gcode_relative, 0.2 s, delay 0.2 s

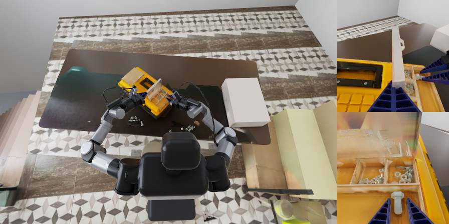R 575 6 210, 61 70 -38, 75 -66 0, 24. L 558 158 313, 69 -67 -25, -66 -74 14, 2. Camera -43 35 1336, 40 -2 -92, -3 -100 1

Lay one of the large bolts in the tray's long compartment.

T1 G91 G1 X-2.8 Y-2.7 Z11.8 A0.0 B0.0 C0.0 S23.9
T2 G91 G1 X0.0 Y0.0 Z0.0 A0.0 B0.0 C0.0 S0.0
